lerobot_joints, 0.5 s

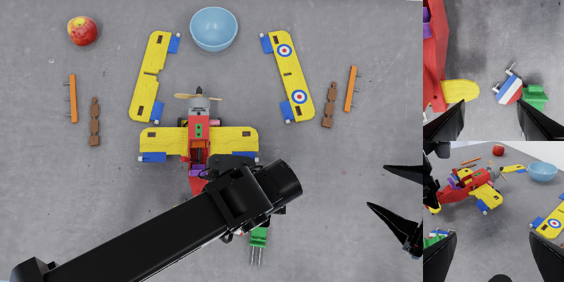R joints -36 81 59 -79 -68 -103, 260 -296 205, 49 78 -38, 85 -53 0, 72. L joints -59 120 106 -72 -8 -54, 237 -48 104, 14 0 -99, -8 -100 -1, 48. Camera 145 -8 766, 32 0 -95, 1 -100 0
{"right_j1.pos": -36.5, "right_j2.pos": 80.8, "right_j3.pos": 58.7, "right_j4.pos": -78.8, "right_j5.pos": -68.1, "right_j6.pos": -103.2, "right_grip.pos": 78, "left_j1.pos": -59.2, "left_j2.pos": 119.9, "left_j3.pos": 105.7, "left_j4.pos": -71.7, "left_j5.pos": -8.1, "left_j6.pos": -54.3, "left_grip.pos": 53}

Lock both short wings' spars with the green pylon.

{"right_j1.pos": -36.5, "right_j2.pos": 80.8, "right_j3.pos": 58.7, "right_j4.pos": -78.8, "right_j5.pos": -68.1, "right_j6.pos": -103.2, "right_grip.pos": 79, "left_j1.pos": -61.6, "left_j2.pos": 130.0, "left_j3.pos": 117.0, "left_j4.pos": -76.5, "left_j5.pos": -2.6, "left_j6.pos": -55.6, "left_grip.pos": 52}
